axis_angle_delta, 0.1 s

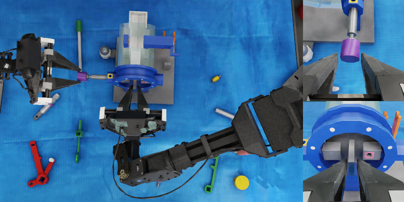R 9 23 108, 96 -1 -28, -1 -100 0, 7. L 42 166 108, 4 -86 -51, -100 -2 -3, 22. Camera -168 -2 809, 21 -2 -98, 1 -100 2

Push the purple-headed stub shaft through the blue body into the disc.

right position: 0.0 0.0 0.0; gripper: 0.0
left position: 0.0 -0.6 0.0; rotation: -0.71 -0.01 0.70 0.7; gripper: 0.0
